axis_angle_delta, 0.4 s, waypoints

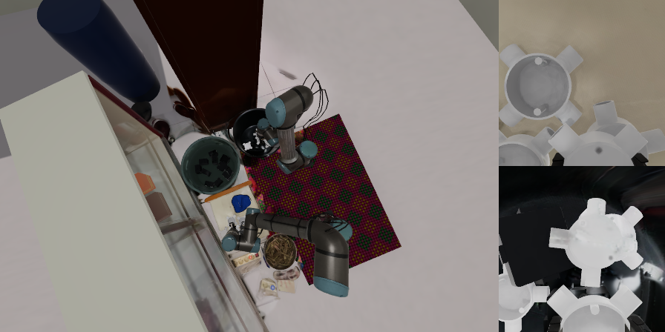R 215 -517 102, 1 -3 -100, 6 100 -3, 52. L 601 101 239, -2 -4 -100, 4 100 -4, 52. Camera 450 -31 1459, -6 -21 -98, -95 30 -1

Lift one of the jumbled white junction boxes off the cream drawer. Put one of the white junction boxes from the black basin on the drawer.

right position: 0.0 0.1 1.8; rotation: 0.92 0.12 -0.37 0.1; gripper: 1.2
left position: 0.0 0.2 1.7; gripper: 1.1
